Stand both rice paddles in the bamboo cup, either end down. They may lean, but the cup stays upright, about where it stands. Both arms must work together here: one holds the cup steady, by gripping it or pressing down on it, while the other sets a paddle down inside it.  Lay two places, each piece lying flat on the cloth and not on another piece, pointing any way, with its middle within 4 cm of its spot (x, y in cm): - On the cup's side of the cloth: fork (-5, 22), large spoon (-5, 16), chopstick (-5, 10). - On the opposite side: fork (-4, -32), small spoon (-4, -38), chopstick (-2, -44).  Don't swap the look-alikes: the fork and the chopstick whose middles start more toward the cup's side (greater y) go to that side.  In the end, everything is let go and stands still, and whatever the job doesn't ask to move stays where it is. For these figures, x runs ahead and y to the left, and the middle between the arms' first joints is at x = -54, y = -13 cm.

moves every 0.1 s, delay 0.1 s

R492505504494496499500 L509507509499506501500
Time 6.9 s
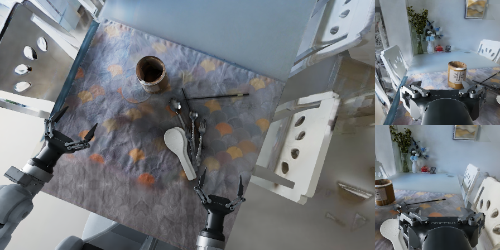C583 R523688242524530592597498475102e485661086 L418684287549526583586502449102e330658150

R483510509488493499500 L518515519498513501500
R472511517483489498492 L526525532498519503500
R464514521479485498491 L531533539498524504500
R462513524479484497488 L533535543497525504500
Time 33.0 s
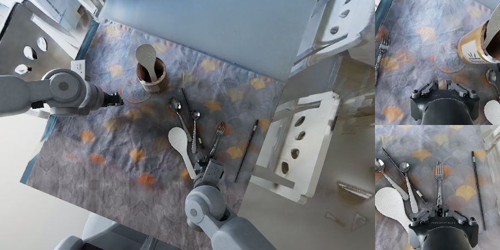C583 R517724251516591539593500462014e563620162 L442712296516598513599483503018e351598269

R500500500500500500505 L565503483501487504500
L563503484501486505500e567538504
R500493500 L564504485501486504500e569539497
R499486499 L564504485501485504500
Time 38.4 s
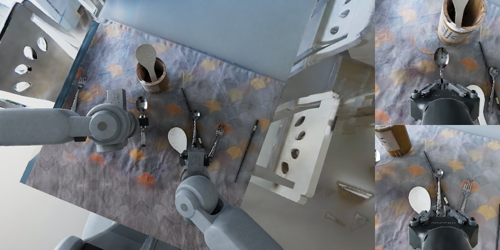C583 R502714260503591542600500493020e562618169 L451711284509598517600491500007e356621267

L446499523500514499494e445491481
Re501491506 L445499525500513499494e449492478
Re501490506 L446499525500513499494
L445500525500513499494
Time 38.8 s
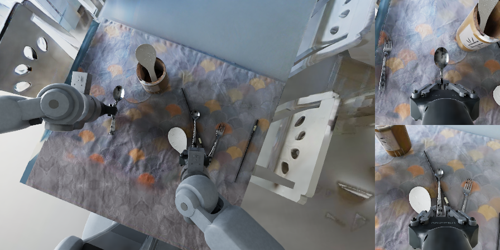C583 R502714260503591542600500493020e562617169 L431711293513598515598490482007e337617261

L445500527500512499494
L451513524500510499494
L461525519500508500494
Re500492505 L477531508499504501494
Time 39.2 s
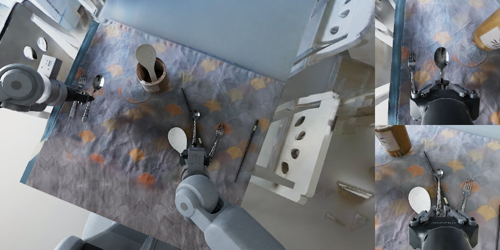C583 R502714260503591542600500493020e562616170 L412714303518598513593487464007e324611254

Re500491505 L488528505
L499521501e508498507
L499514499e507494507
L499504502500500500514
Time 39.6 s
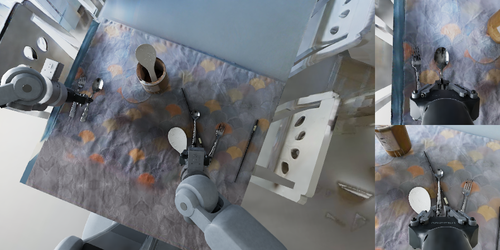C583 R502714260503591542600500493020e562614171 L408724305517598512592488463007e326607256

L500501501500500500514
L500500501500500500511
Re500493504 Le504490505
Re500492505 L500493501e503486504
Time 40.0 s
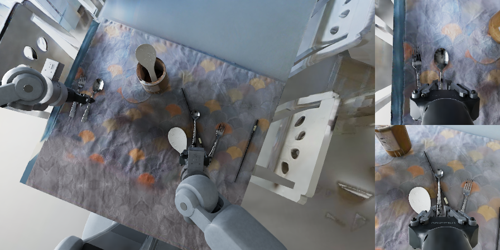C583 R501714260502591542600501493020e562613172 L408724305518598512592488463019e326605256

L500485501
L501474500
L501468498
L503470500
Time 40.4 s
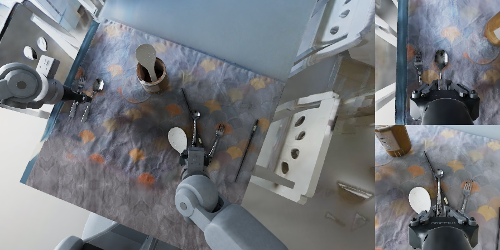C583 R502714260503591542600500493020e562612173 L407717305517598511592488463019e326601256

L502478500e498485499
L501490499e500489501
L500497499
L501501498
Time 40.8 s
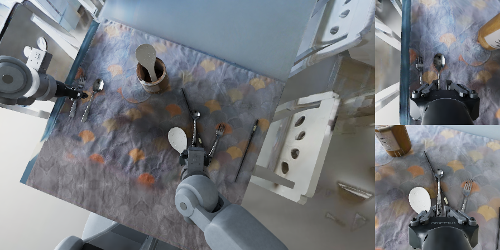C583 R502714260503591542600500493020e562612173 L408709306517598512592488463019e324597255

hold
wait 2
R500512505
R501524509
R502527508
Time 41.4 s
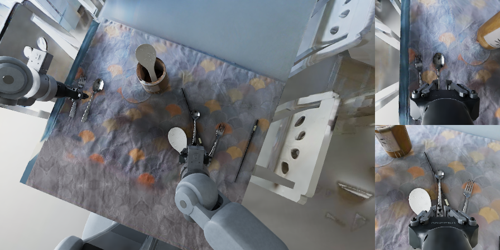C583 R501718262502591542600501494020e561613174 L408709305517598512592488463019e324597255

R502523507
R501515506
R502511503
R501506501500500500480
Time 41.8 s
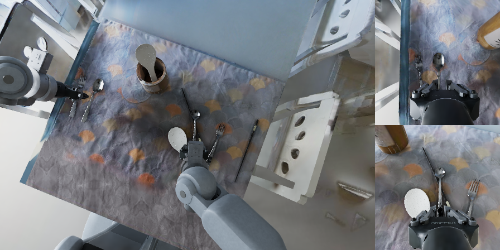C583 R502724265503591542600500493020e560616177 L408709305517598512592488463019e324597255

R501503499500500500480
R500502498500500500489
R500502498500500500490
R500502498500500500490
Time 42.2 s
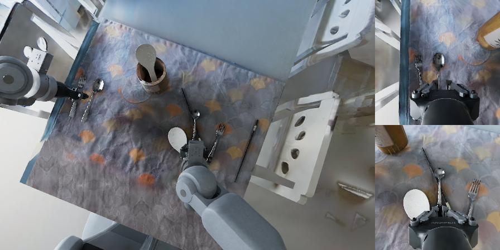C583 R502725265503590543600500493011e559617178 L408709305517598512592488463019e324597255

R500502497499500500490
R500496497
R501489497
R501474500
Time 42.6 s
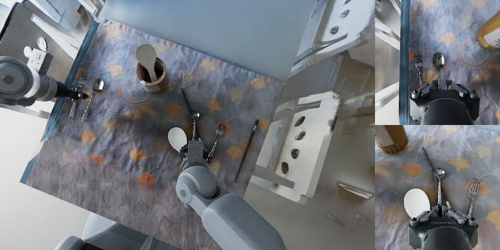C583 R502723264502591541600500493011e560615177 L408709305517598512592488463019e324597255

R501463502
R500466503
R500475502
R500488500
